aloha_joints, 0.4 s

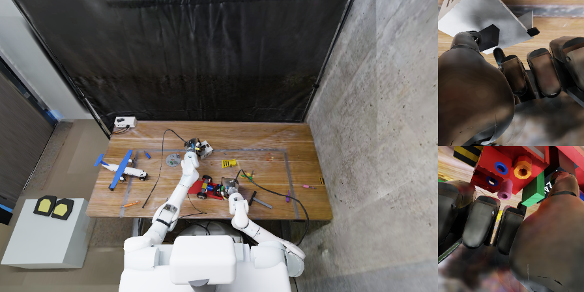R joints -56 -40 -42 -135 -66 -54 37, 447 -80 71, 10 22 -97, -97 26 -4, 49, tips -32 -132 241, -30 -192 242, -7 -144 142, 13 -146 138, 32 -150 128. L joints 25 -3 26 -63 57 33 -13, 750 48 72, 28 -41 -87, 83 56 0, 24, tips -32 152 231, -33 185 232, -12 152 144, 5 158 133, 24 162 123. Camera -106 -29 1373, 55 -2 -83, -2 -100 2
[0.439, -0.051, 0.449, -1.103, 0.989, 0.579, -0.235, 0.26, -0.032, 0.152, 0.231, -0.033, 0.185, 0.232, -0.012, 0.152, 0.144, 0.005, 0.158, 0.133, 0.024, 0.162, 0.123, -0.972, -0.701, -0.741, -2.347, -1.147, -0.939, 0.645, 0.51, -0.032, -0.132, 0.241, -0.030, -0.192, 0.242, -0.007, -0.144, 0.142, 0.013, -0.146, 0.138, 0.032, -0.150, 0.128]

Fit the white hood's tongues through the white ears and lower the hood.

[0.413, -0.076, 0.442, -1.017, 0.968, 0.549, -0.180, 0.27, -0.032, 0.152, 0.231, -0.033, 0.185, 0.232, -0.012, 0.152, 0.144, 0.005, 0.158, 0.133, 0.024, 0.162, 0.123, -0.972, -0.701, -0.741, -2.347, -1.147, -0.939, 0.645, 0.55, -0.032, -0.132, 0.241, -0.030, -0.191, 0.242, -0.007, -0.144, 0.142, 0.013, -0.146, 0.138, 0.032, -0.150, 0.128]
